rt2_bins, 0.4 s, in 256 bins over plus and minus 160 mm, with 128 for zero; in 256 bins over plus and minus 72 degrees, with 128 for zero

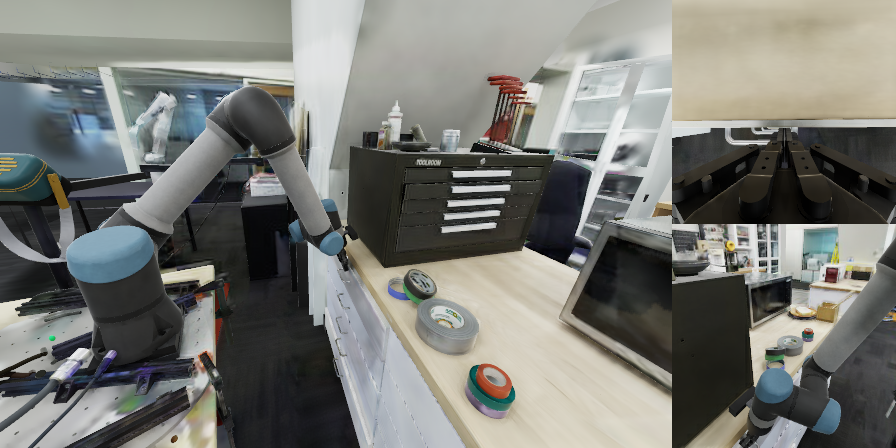R 622 201 -57, 30 -6 -95, -21 -98 0, 1. Camera 194 -533 462, 43 83 -36, 89 -45 2

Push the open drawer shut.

0 132 127 127 128 128 128 255
